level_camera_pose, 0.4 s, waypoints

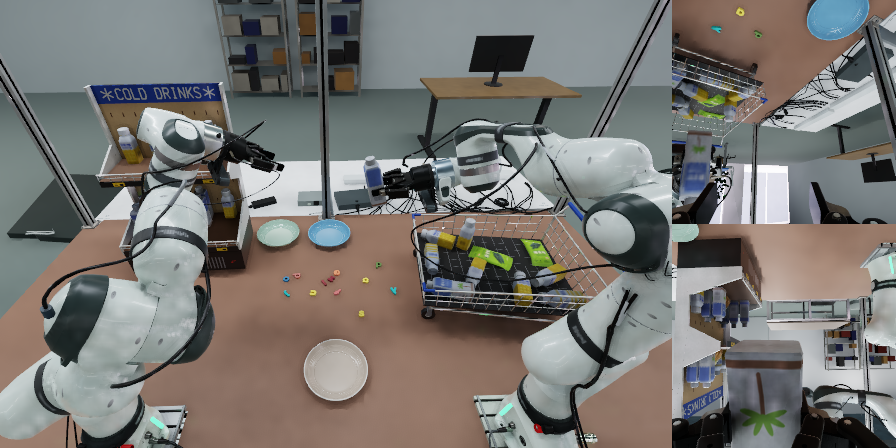R 113 516 844, -97 23 -2, 2 -2 -100, 49. L -173 441 868, 75 51 42, -47 -3 88, 76. Camera 996, 0 61 79, 100 0 0
R528629461403523498502498400049 L457610467575551542453497588076

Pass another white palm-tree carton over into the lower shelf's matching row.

R501630459400500497503499400010 L484610459588548503497501600076
